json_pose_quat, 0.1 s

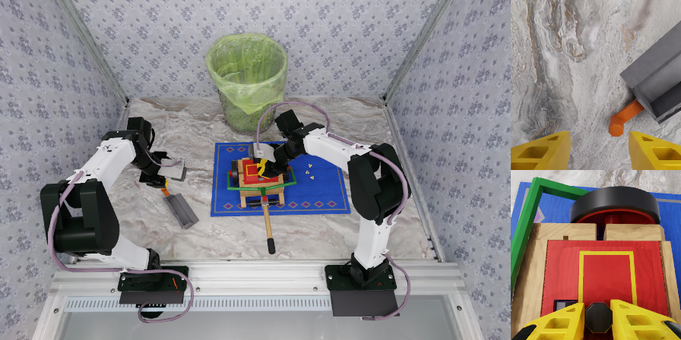R 330 -18 95, -4 65 -76, 100 9 2, 17. L 302 295 98, 13 -16 -98, -98 11 -15, 37. Camera -112 -2 853, 50 0 -87, 0 -100 -1
{"right": {"position": [0.330, -0.018, 0.095], "rotation": [0.246, -0.630, -0.696, -0.241], "gripper": 0.017}, "left": {"position": [0.302, 0.295, 0.098], "rotation": [0.005, 0.657, -0.747, 0.104], "gripper": 0.037}}

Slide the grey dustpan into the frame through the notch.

{"right": {"position": [0.332, -0.022, 0.095], "rotation": [0.244, -0.637, -0.691, -0.240], "gripper": 0.000}, "left": {"position": [0.296, 0.325, 0.083], "rotation": [0.001, 0.661, -0.750, 0.021], "gripper": 0.038}}
